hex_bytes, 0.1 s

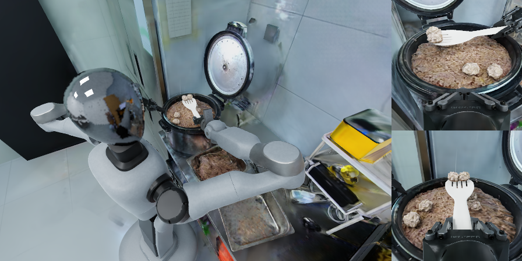R 4 710 796, -29 45 85, 95 0 32, 34. L -207 730 868, 79 61 11, 14 1 -99, 0. Camera 1019, 0 73 69, 100 0 0

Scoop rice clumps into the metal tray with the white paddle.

7638426BE82580E7FCFFF7FF8077FF800800800FFF
